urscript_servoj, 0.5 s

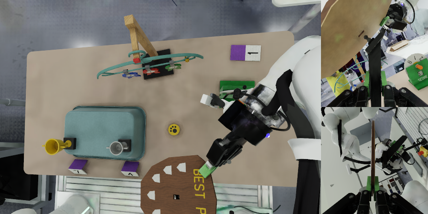R joints 26 6 -31 -102 57 42 -13, 350 -225 374, -75 64 -16, -16 -40 -90, 7. L joints -78 7 -13 -131 108 84 -111, 255 -143 268, 96 -18 23, -7 -91 -41, 21. Camera 467 -210 860, 5 19 -98, 1 -98 -19
servoj([0.4466, 0.0995, -0.5435, -1.7839, 0.9925, 0.7338, -0.2264]) # right
rq_move(234) # right
servoj([-1.3630, 0.1308, -0.2256, -2.2785, 1.8778, 1.4723, -1.9405]) # left
rq_move(194) # left

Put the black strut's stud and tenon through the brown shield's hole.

servoj([0.4416, 0.1037, -0.5451, -1.8015, 0.9622, 0.7393, -0.2641]) # right
rq_move(255) # right
rq_move(255) # left
